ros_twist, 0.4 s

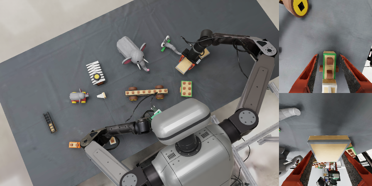R 387 -300 89, -11 37 -92, -95 -33 -1, 63. L 204 28 36, 6 -33 -94, -98 -20 0, 50. Camera 151 139 1281, 18 -10 -98, -49 -87 0

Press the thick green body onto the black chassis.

right_twist: {linear: {x: -0.015, y: 0.032, z: 0.049}, angular: {x: 0.21, y: -0.02, z: 0.06}}
right_gripper: {position: 0.051}
left_twist: {linear: {x: 0.001, y: -0.005, z: -0.019}, angular: {x: 0.00, y: 0.00, z: 0.00}}
left_gripper: {position: 0.052}
